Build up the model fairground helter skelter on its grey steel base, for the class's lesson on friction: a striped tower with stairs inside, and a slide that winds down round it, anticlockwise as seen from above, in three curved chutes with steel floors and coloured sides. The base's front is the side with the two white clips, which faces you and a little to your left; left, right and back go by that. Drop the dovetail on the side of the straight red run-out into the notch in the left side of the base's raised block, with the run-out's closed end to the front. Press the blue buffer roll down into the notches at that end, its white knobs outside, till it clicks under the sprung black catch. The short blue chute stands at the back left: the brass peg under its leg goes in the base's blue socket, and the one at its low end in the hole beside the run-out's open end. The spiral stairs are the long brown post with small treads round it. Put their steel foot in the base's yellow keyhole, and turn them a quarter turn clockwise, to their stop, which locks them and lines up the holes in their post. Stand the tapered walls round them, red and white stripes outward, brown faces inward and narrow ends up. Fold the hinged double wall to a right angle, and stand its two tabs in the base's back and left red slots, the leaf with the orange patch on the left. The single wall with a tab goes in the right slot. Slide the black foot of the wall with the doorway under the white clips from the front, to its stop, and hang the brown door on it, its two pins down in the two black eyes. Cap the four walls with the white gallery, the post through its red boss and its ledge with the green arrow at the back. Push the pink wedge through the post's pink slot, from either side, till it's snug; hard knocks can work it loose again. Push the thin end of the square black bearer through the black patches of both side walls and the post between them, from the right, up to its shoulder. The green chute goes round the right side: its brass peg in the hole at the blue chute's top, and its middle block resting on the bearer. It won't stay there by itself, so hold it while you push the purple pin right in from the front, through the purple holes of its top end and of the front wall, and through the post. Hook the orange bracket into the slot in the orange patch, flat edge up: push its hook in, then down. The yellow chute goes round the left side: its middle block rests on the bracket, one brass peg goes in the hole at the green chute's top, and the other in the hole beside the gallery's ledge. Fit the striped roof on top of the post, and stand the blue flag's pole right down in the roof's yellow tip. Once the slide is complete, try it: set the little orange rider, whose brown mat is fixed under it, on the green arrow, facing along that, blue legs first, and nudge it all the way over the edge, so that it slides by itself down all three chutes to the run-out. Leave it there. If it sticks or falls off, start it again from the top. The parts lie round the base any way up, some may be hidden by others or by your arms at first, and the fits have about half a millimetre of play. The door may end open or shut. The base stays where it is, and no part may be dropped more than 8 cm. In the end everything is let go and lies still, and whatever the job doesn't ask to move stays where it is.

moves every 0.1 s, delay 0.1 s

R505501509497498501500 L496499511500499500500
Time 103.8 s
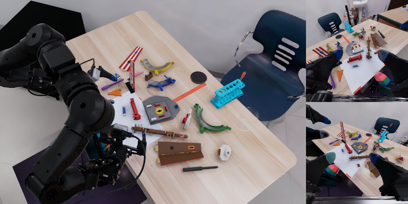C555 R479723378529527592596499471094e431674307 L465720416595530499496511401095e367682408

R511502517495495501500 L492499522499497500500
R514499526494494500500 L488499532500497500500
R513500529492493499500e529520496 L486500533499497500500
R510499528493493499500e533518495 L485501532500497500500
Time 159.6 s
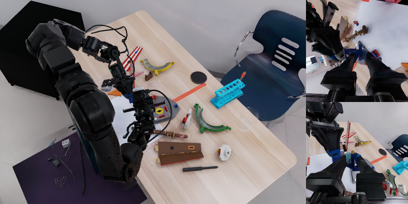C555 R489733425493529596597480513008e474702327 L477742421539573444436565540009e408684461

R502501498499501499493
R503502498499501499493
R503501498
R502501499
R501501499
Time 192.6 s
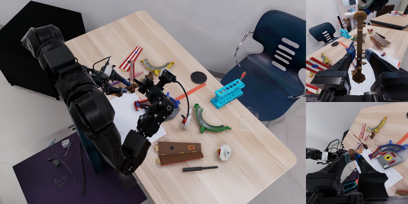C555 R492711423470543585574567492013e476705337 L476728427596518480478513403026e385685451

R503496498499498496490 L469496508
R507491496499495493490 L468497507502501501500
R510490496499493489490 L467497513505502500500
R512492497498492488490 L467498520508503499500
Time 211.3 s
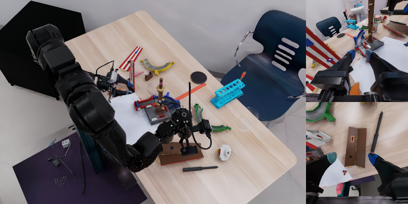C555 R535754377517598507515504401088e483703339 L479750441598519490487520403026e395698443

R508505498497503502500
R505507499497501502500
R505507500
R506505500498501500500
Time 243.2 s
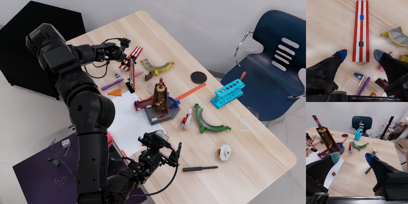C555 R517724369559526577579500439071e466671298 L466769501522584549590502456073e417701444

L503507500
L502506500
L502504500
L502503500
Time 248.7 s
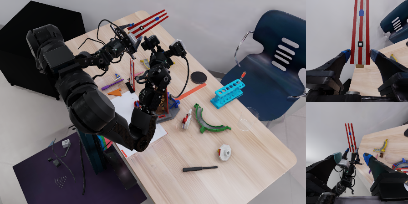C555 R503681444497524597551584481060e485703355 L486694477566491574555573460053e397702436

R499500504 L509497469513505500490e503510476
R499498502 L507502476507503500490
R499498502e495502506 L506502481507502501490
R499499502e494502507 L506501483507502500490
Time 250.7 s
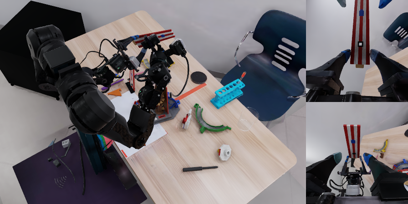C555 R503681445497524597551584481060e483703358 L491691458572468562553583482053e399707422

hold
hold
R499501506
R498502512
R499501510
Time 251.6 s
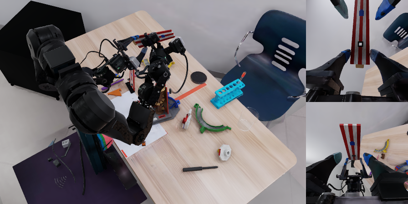C555 R503683449497524597550584480060e482703361 L491691458572468561553583482053e399707422

R500500508501500499500
R499500506
R500500505
R501501504e506497498
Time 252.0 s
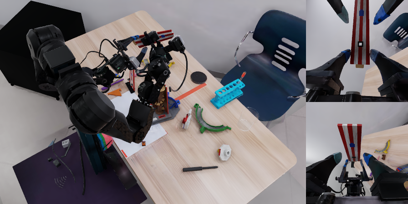C555 R503683452496524597550584481060e482703363 L491691458572468561553583482053e399707422

R501500504e507497498
R501501503
R502500502499501500460
R501500501500500500460
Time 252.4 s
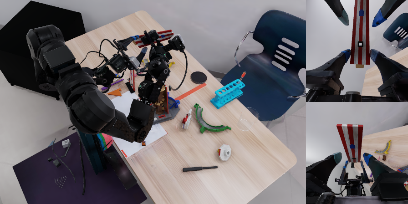C555 R503683453496524597550584481053e483702363 L491691458572468561553583482053e399707422

R500499500500500499460
R500499500500500499460
R500499500500500499460
R500499500500500500460
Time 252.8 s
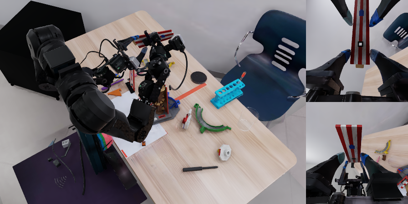C555 R503683453497524597550585481043e484702363 L491691458572468561553583482053e399707422

hold
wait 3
L500500500500500500514
L500500500500500500513
L500500500500500500511
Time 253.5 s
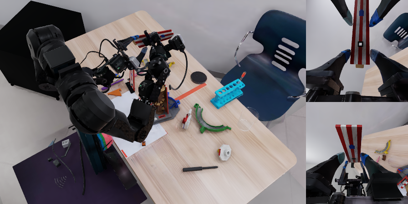C555 R503683453496524597550584481043e484702363 L491691458572468561553583482058e399707422

hold
hold
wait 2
L497502497
L493503495
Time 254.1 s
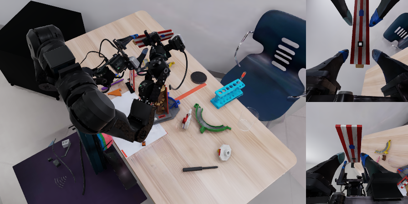C555 R503683453496524597550584481043e484702363 L491691458572468561553583482064e399707421

L486507488
L480510483
R510497495500499497490 L479515483497500501500e479493476
R521493491499497495490 L479518485494500502500e480492475
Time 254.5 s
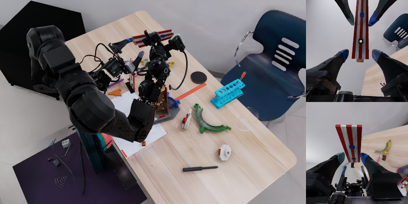C555 R503683453496524597551584481043e485701362 L486693453572467561553583482064e395706418

R530489486498496492490 L482521493489500501500
R533488483497497490490 L487523499485500501500
R528490484497497491490 L491519502487501501500e492495489
R525489481494498490490 L491520501486501501500e492495487
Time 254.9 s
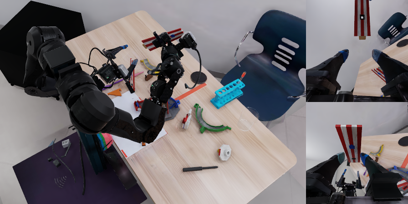C555 R513679448494527596561577482043e492697360 L480701451573477565553579469064e389704413

R523489476492498487490e515487497 L488526505483500501500
R517490483495500490490e508492500 L492518502488500501500
R511493482494500491490 L492517503489501502506e495495489
R508496476490499488490 L491523504484501501506e494494487
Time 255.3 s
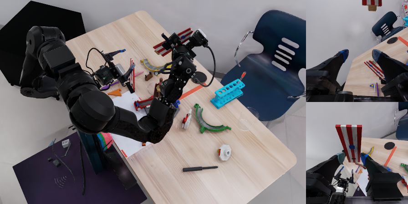C555 R521676440497536593571567476043e498693357 L478708452574490567552572454065e387702410

R509497469488500484490 L487528505480500501500
R504501469488500484490 L488529503480501501500
R498511469488498485490 L488527504481501501500
R496517468488496485490e503493463 L488527505482501502500e493494497
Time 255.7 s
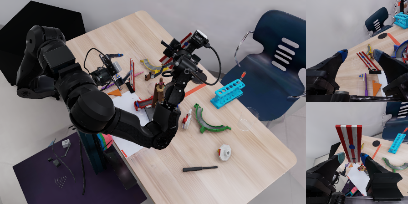C555 R524676429506550587582547468043e502689350 L474719454574509566551556435069e384700408

R496515480492497492490e502493471 L492516503490501502500e496496495
R496519484495497493490 L491514504491500501500
R493525483495494492490 L492518502487501500500
R494528481494495493490 L492517504488501501500
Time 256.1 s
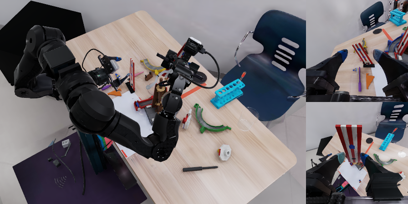C555 R523683420509557581589532468043e502688339 L471726455576522562550543424069e382699408

R495527485497494494490 L492518504489501502500
R494531486498491494490 L491520504487501502500
R495532487497492495490 L491519504488501502500
R496532490499492495490 L490519505488501502500
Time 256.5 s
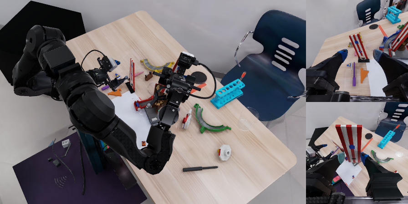C555 R520694414506560580595522476043e496690330 L469733456576533556548528417069e381698409

R495534492501490495490 L490521504486501501500
R496534491499492497490 L491518504489501502500
R496535493500491498490 L492517505490501502500
R495536497502488497490 L493517505489501501500
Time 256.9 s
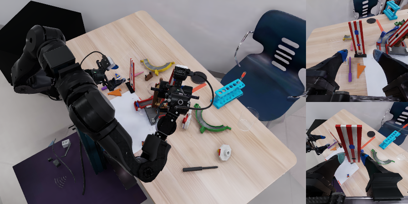C555 R518705412500559581598515490043e491691325 L466740456577543547547512412069e380698411

R495532497500491499490 L493514505492500502500
R493532500501490499490 L498511506495500502500
R491534504504486497490 L502512507495501501500
R493528502502491499490e504498501 L502509507497500500500
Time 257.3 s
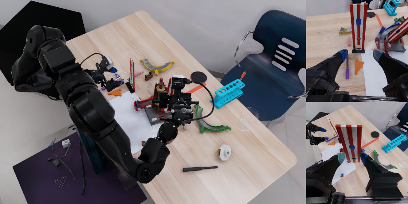C555 R517717411490556582599509506043e490692325 L465746457577549541546502411069e381698413

R492528503501490498490 L505506509
R493526506504487496490 L509505508
R495526501500490497490 L509503506
R497521501499492497490 L506501502
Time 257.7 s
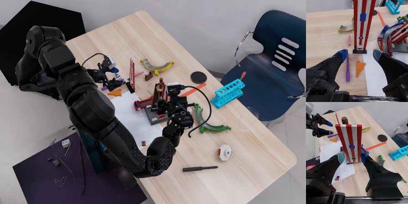C555 R513728414479552582597505522043e496688326 L466749460576550541546501411069e383700415

R496515506502492497490 L502500500
R496515505500494498490
R495512507500496499490
R496508508
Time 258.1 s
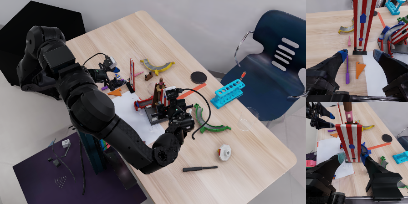C555 R512734415474553581595502530043e500686329 L467749460577550541546501411069e384701415

R495508508500498500490e506497510
R496507507e507496509
R498504504
R498503505
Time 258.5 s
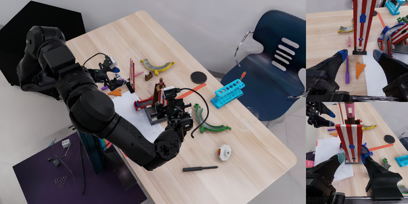C555 R510737417472553580595501532043e501685332 L467749460577550541546501411069e384701415

R497504506
R496505507
R497504506
R498502503
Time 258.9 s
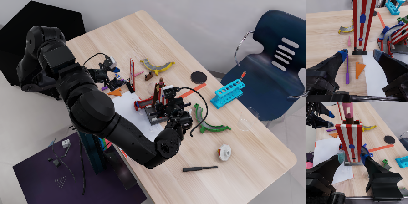C555 R510738419472552581595501532043e501686334 L467749460577550541546501411069e384701415

R499501502
R499501501
hold
R498501501
R498501501
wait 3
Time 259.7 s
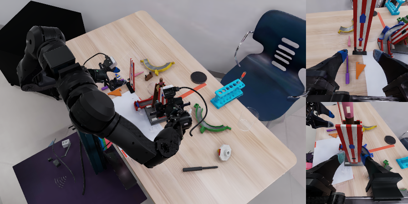C555 R509738419472552581595501532043e501686335 L467749460577550541546501411069e384701415

hold
R500501501500499500490
R499501502
hold
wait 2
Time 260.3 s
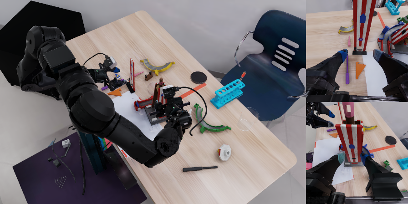C555 R509738420472552580595501533043e501687335 L467749460577550541546501411069e384701415

hold
R501501499
R501503499
R501504499
R500504500
R499504500
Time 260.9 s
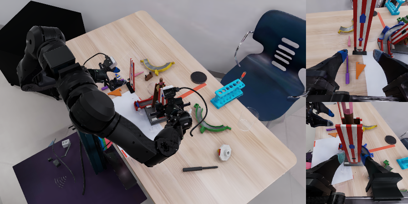C555 R510739420472552580595501533043e501687336 L467749460577550541546501411069e384701415

R498505500
R499506499
R499508499
R500500500500500500490
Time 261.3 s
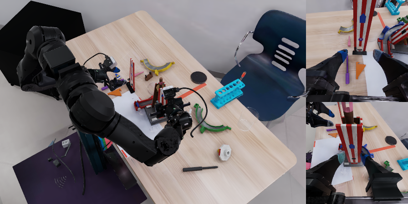C555 R509740420471551581594501533043e501687336 L467749460577550541546501411069e384701415

R500500500
hold
hold
hold
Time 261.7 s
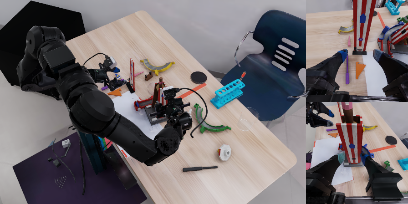C555 R510740420471551581594502533043e501687337 L467749460577550541546501411069e384701415

R501502498501500500490
R502502497502501500490
R501501500
R500500502
R499501500
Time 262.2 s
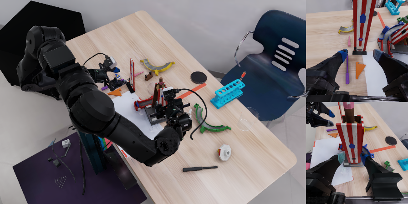C555 R509740420471550582594501533043e501688336 L467749460577550541546501411069e384701415

R499502499
R500502498
R500501497
R501500499
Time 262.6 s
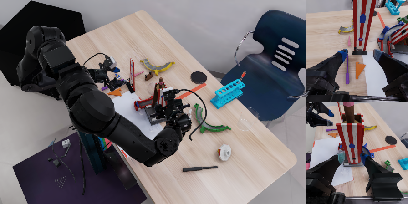C555 R509741420472550582595501532043e501688336 L467749460577550541546501411069e384701415

R502499501
R501499501
R499500500
R499502500
R500503500
R500504500
R500504500
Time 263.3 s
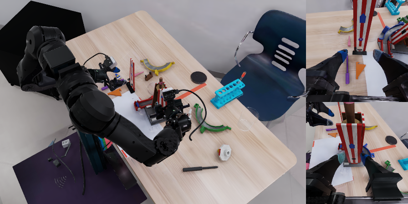C555 R509742420471550582594501533043e501688337 L467749460577550541546501411069e384701415

R500503500
R500503500
R500503500
R499502500
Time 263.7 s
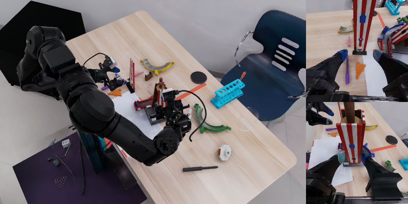C555 R509742420471550582594501533043e501688337 L467749460577550541546501411069e384701415

R499502500
hold
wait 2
R499501500500499500514
R500501500499499500510
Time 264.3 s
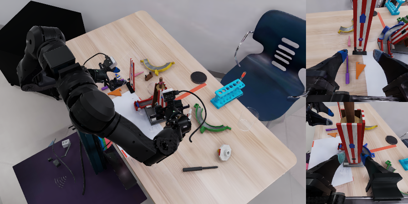C555 R509742420471549582595501533043e500689337 L467749460577550541546501411069e384701415

R500501500499500500508
hold
hold
hold
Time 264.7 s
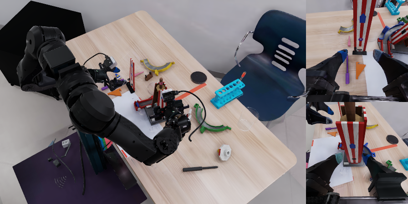C555 R509743420471550581594501533052e500689337 L467749460577550541546501411069e384701415

R502497497
R503495493
R505492486
R507489483
R508486479502502500500 L500507500500500500505
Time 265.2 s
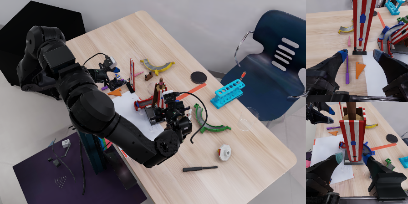C555 R509742417471551581594501533052e501688335 L467749460577550541546501411069e384701415

R508485477502504500500 L500514499500500500505
R506487474503511499500 L500516499
R504489473505516499500 L501514499499501500500
R499491470505517500500 L502510500
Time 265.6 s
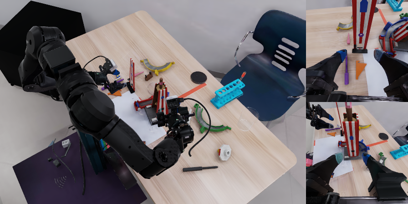C555 R514736407481548586598499522052e499682324 L467754459576551540546501411073e385702416

R499490471505518500500 L501507500
R499489472505518500500 L501503500
R499490472505518500500
R499490472505518500500
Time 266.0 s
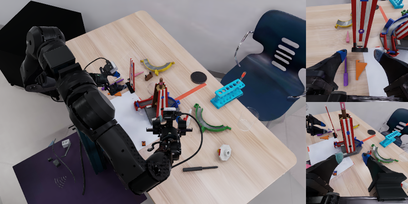C555 R515733396506541591600497495052e494675312 L467757460576551539545501411073e386702416

R499490472505518500500
R499490472505517500500
R500491471504517500500
R499492473504517500500
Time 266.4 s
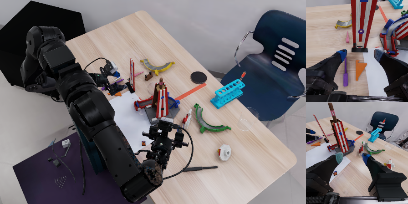C555 R517728384531534589595497468052e490668307 L467757460577551539545501411073e386702416

R498493477504514500500
R497495482503511501500
R499496485502509500500
R499496488502507500500
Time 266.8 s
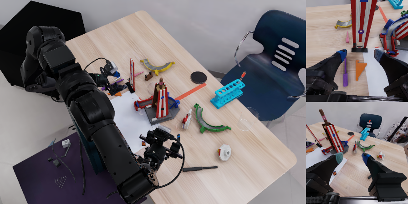C555 R517726376546530583588498452052e489664305 L467757459577551539545501411073e386702416

R499497490501506500500
R500497491501505500500
R499498495501503500500
R499498495501503500500
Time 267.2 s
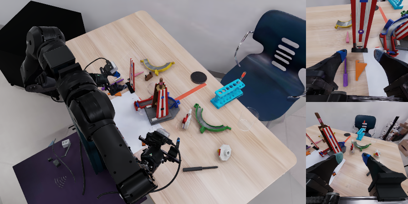C555 R518725372554528579583499444052e489663304 L467757459577551539545501411073e387702416

R499498494501504500500
R499498492501504500500
R499498494500503500500
R499499497
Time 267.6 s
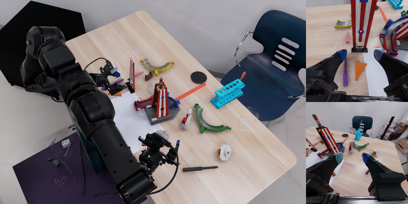C555 R518724370559526577580500439052e489663304 L467757459577551539545501411073e387702416

hold
hold
hold
L507504503
L513508506
